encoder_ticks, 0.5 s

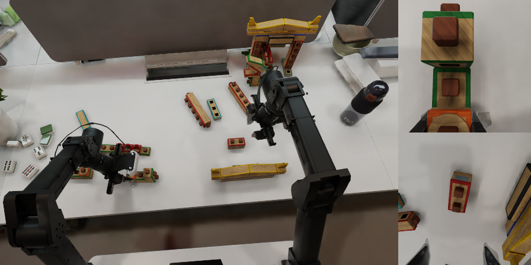R joints 6 122 123 -85 -15 87, 424 -215 150, 6 25 -97, -98 -16 -10, 45. L joints -2 110 76 -58 32 94, 332 206 43, -8 -54 -84, -100 8 4, 31. Camera 39 -28 903, 46 -1 -89, -7 -100 -2
2117,3436,3444,1084,1881,3034,45,2030,3301,2909,1383,2409,3120,31

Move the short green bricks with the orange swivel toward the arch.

2117,3436,3444,1084,1881,3034,45,2036,3298,2912,1402,2401,3119,20
